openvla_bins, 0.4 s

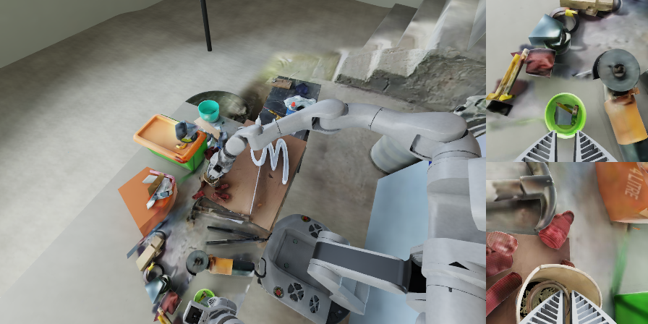R -167 73 1040, -47 49 73, -79 -60 -12, 5. L -107 462 640, -32 38 87, 37 -79 48, 18. Camera 1007, 0 -52 -85

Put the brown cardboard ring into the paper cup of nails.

128 128 128 128 128 128 39 128 128 128 128 128 128 39
